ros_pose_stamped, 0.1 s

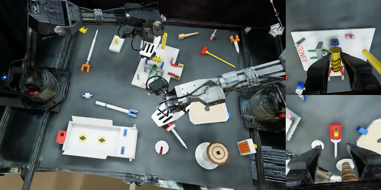R -108 -66 103, -1 3 -100, 66 -75 -3, 59. L 175 24 76, 1 6 -100, 97 -24 -1, 18. Camera -305 21 802, 38 2 -93, 9 -100 1
right_pose: {position: {x: -0.1084, y: -0.0662, z: 0.1028}, orientation: {x: -0.936, y: -0.351, z: -0.003, w: 0.015}}
right_gripper: {position: 0.0592}
left_pose: {position: {x: 0.1747, y: 0.0242, z: 0.0761}, orientation: {x: -0.786, y: -0.618, z: -0.022, w: 0.022}}
left_gripper: {position: 0.0175}

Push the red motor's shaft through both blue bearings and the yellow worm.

right_pose: {position: {x: -0.1057, y: -0.0719, z: 0.0899}, orientation: {x: -0.937, y: -0.350, z: 0.000, w: 0.002}}
right_gripper: {position: 0.0602}
left_pose: {position: {x: 0.1746, y: 0.0242, z: 0.0762}, orientation: {x: -0.786, y: -0.618, z: -0.023, w: 0.023}}
left_gripper: {position: 0.0000}
